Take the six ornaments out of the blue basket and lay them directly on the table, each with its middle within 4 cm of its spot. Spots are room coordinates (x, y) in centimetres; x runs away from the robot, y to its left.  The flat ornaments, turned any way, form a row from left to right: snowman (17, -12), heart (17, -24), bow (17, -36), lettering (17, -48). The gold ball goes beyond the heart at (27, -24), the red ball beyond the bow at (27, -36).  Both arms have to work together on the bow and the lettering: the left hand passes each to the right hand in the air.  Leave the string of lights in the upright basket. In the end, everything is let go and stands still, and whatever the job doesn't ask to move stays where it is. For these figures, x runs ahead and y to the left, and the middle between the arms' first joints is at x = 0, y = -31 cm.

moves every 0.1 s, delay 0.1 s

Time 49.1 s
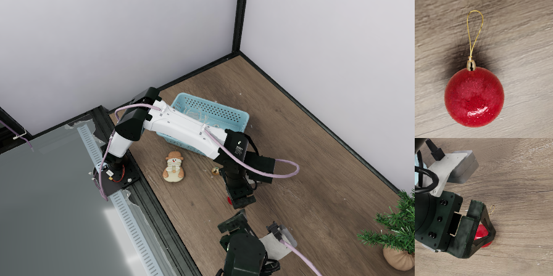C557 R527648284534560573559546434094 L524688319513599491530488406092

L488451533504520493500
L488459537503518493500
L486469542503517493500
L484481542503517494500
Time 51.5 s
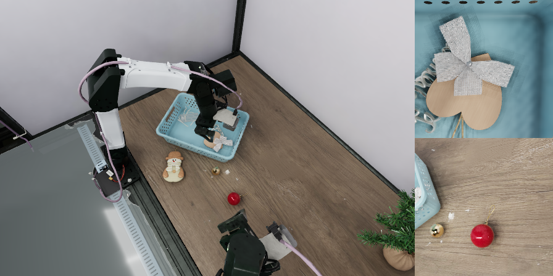C557 R527648284534560573559546434094 L507682374524596489463499407092

L500489505498504494500
L500489505497504494500
L501490503497503494500
L501490501497502495500
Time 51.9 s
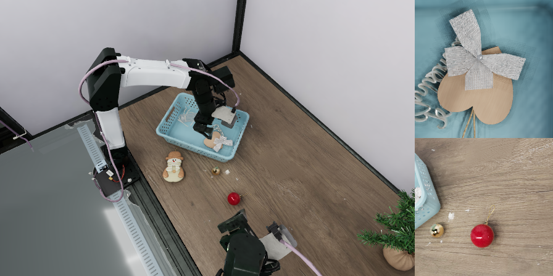C557 R527648284534560573559546434094 L506682377525596489460500408093

L502490498497502495500
L502490496497501495500
L502490496497501495500
L502490496497500496500
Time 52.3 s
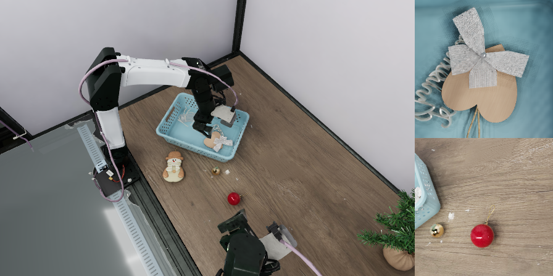C557 R527648284534560573559546434094 L506682378526596488459500409093

L502489497497500495500
L503489497497500495500
L503489497497500495500
L502489497497500495500
L502489497497500496500
L502489497497500496500
L502489497497500496500
L502489497497500496500
L502489497497500496500
L502489497498500496500
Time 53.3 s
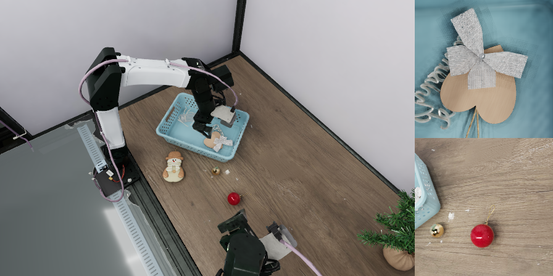C557 R527648284534560573559546434094 L506682378526596487458499409093

L502490498498500496500
L501492498
L501495499
L501497500
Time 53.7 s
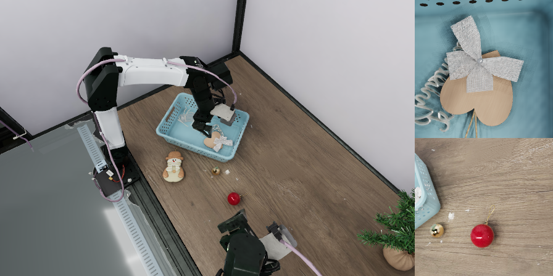C557 R527648284534560573559546434094 L506680377529595486458499409093

L501497500
L501497500
L501497500
L501497500
L501497500
L501497500
L503507499
L505516499501501500500
L509530497
L511543496500502500500
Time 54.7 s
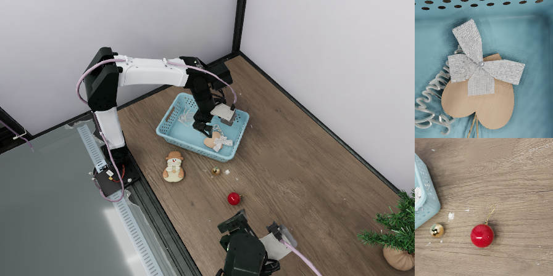C557 R527648284534560573559546434094 L507681377530594486458499409093

L510540496
L512542496500502501500
L513538495
L512536494
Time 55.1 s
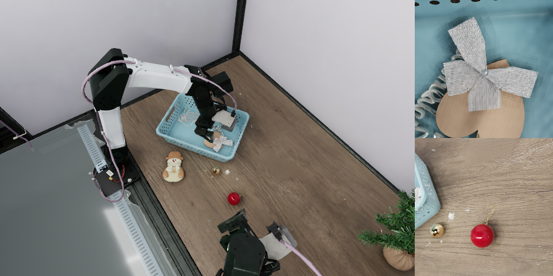C557 R527648284534560573559546434094 L509690377530594486458500409093

L509535494
L507531494
L507527495
L505524495
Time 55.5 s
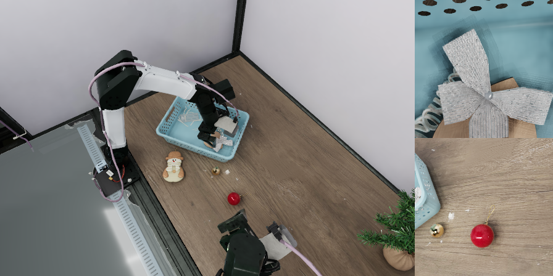C557 R527648284534560573559546434094 L511696377531594486456501410093

L503524495
L501524495499500503500
L501524494499500504500
L501524494499500504500
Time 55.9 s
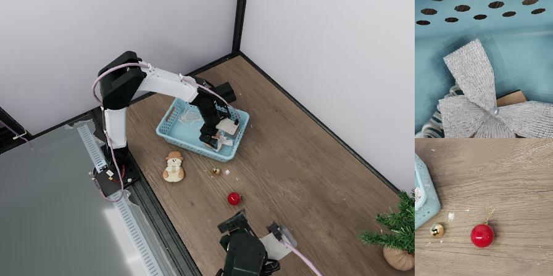C557 R527648284534560573559546434094 L513699377532594486456502410093

L500522494499500504500
L499518494499499503500
L498516495499499503500
L497515495499499503500
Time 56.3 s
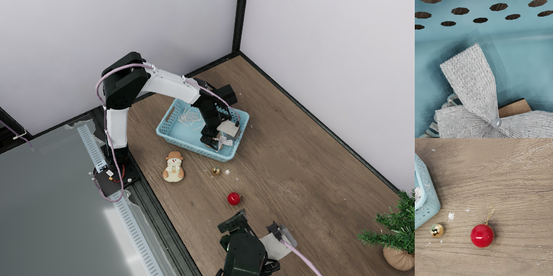C557 R527648284534560573559546434094 L514701376532594486455501411093

L497515495499499503500
L497515494499499504500
L497514494499499504500
L497514495499499504500
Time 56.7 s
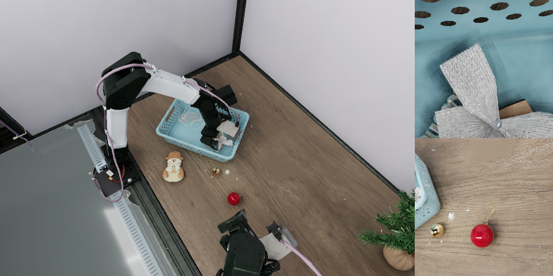C557 R527648284534560573559546434094 L514701376532594486455502411093

L497514495499499504500
L497514495499499504500
L497514495499499504500
L497514495499499504500
L497513496499499503500
L497509497
L498504500
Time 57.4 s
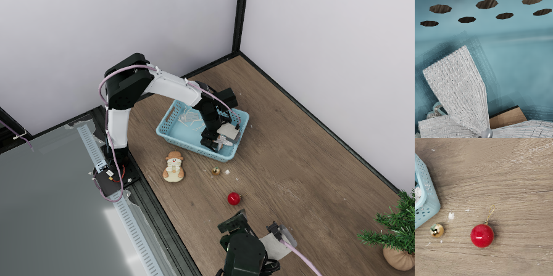C557 R527648284534560573559546434094 L513704375530594484455499411093

hold
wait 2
L500501500501500500495
L500501500501500500495
L500501501501500501490
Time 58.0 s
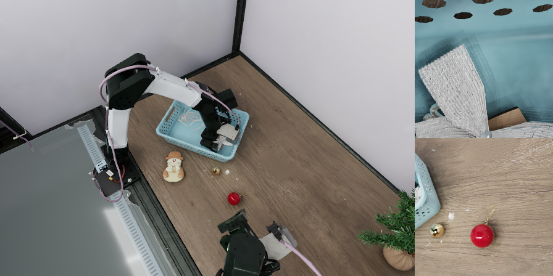C557 R527648284534560573559546434094 L513705375530594484456499410092

L499501501501500501490
L499501501501500501490
L499501501501500501490
L499501501501500501490
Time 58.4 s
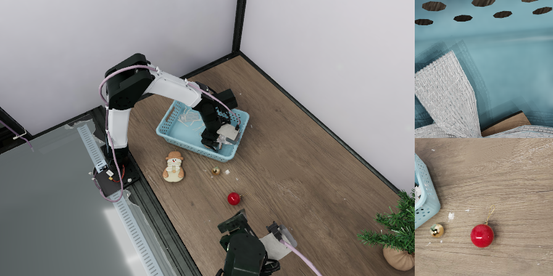C557 R527648284534560573559546434094 L513705375530594484456499410077

L499501501501500501490
L499501501501500501490
L499501500500500501495
L499500501500500501495
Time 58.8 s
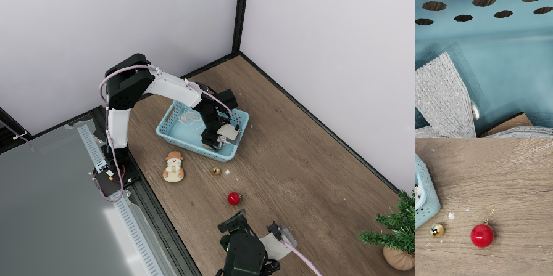C557 R527648284534560573559546434094 L513705375530594485456500410071

L499500500500500501495
L499500500500500501505
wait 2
L501488503498499500500
L503475506497498500500
L500462507491496500500
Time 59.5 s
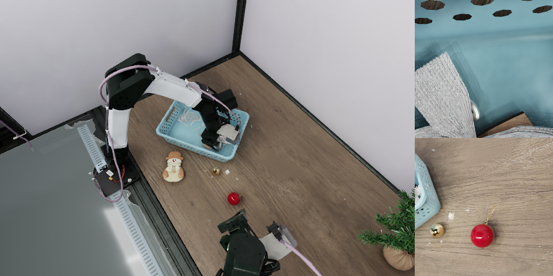C557 R527648284534560573559546434094 L513704375529595485456499410071

L499452506485493497500
L493449505479490497500
L488446501475489496500
R498500502502497499500 L490443492474490495500
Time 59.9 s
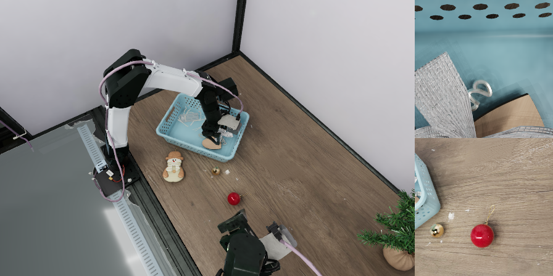C557 R527648284534560573559546434094 L512696378529593477462488408071

R496499504503495498500 L491441485473490493500
R491498508506489495500 L491444478473490493500
R487500512509484493500 L491447474472489493500
R483498515512479491500 L491450470472489492500
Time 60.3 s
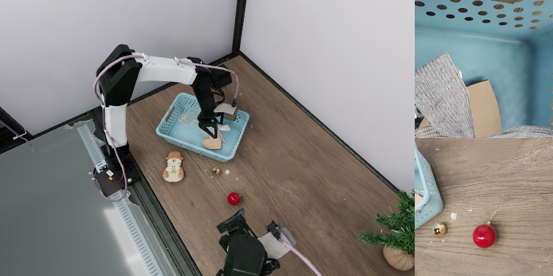C557 R526648285532558575563546438094 L509685376533585460472469409071

R481495518514477489500 L491453467472488492500
R480492520515475488500 L488458462471488493500
R478490522515474488500 L487461460471488494500
R478490521516474488500 L490463460472486494500
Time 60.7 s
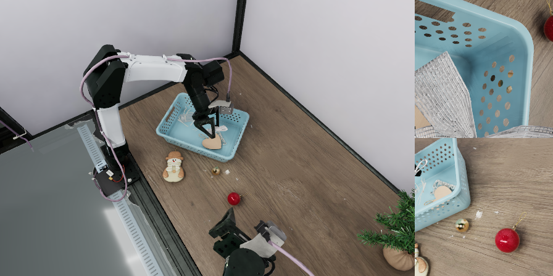C557 R522649288521546586577547456094 L506676367541574446481449416071

R477488521517473487500 L493463461473485492500
R475488520518472487500 L495464461474483491500
R474487519518472487500 L498464461475483490500
R473486518518471487500 L500464462475483489500
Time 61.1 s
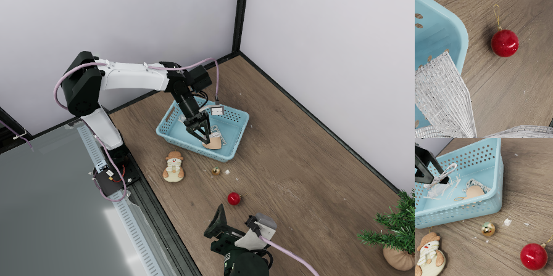C557 R517649293505534594588543479094 L500671357552560440495432427071

R473485517519471486500 L502463465475483489500
R473486517519471486500 L501462465474486489500
R473488516518471486500 L501461464474490489500
R472487515519471487500 L500460463473494489500
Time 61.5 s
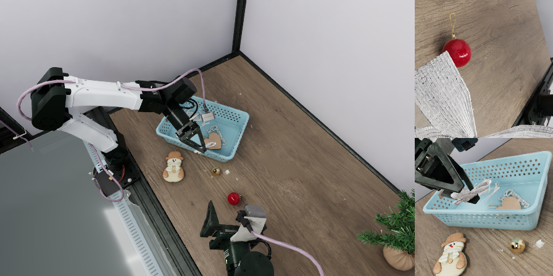C557 R512647298485522597593536506094 L497666345565545439503418442071

R473486513519472486500 L498460463473497489500
R473487511520472486500 L496460463473496489500
R474487510520472486500 L495458464474495489500
R476488507519475487500 L496458467476491489500
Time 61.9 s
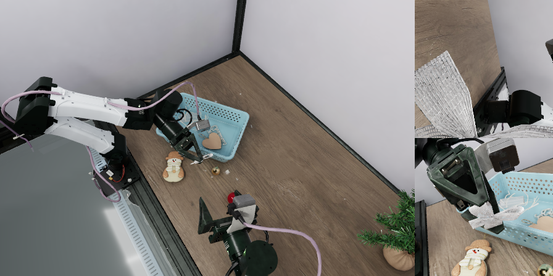C557 R506646304464512593591525533094 L495661332569527433502406465071

R479489504517479489500 L498458473478489489500
R482490500515483490500 L501463482482488490500
R485490497513487492500 L502467489484487491500
R488494497509490494500 L503471495486487492500
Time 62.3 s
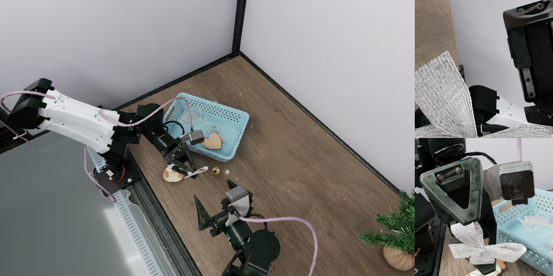C557 R502644307449504586586513550094 L492655320572512431501401483071

R491498497506492496500 L502475496488489492500
R493501497503494497500 L502477498490490492500
R493502497502494498500 L502478500492491492500
R494502497502495498500 L501480502493493492500
